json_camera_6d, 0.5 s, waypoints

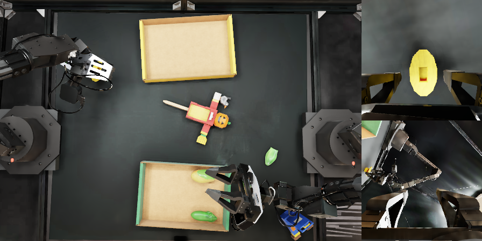R 68 142 619, -97 -22 -11, -2 52 -85, 53. L -255 -157 830, 0 7 100, -94 -34 3, 58. Camera 847, 0 -7 -100
{"right": {"position": [0.068, 0.142, 0.619], "rotation": [-0.248, 0.822, 0.513, -0.023, 0.524, -0.851], "gripper": 0.053}, "left": {"position": [-0.255, -0.157, 0.830], "rotation": [-0.340, 0.938, -0.062, -0.940, -0.339, 0.026], "gripper": 0.058}}

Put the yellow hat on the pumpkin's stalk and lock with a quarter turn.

{"right": {"position": [0.068, 0.142, 0.619], "rotation": [-0.248, 0.822, 0.513, -0.023, 0.525, -0.851], "gripper": 0.052}, "left": {"position": [-0.259, -0.156, 0.819], "rotation": [-0.337, 0.939, -0.062, -0.941, -0.336, 0.024], "gripper": 0.029}}
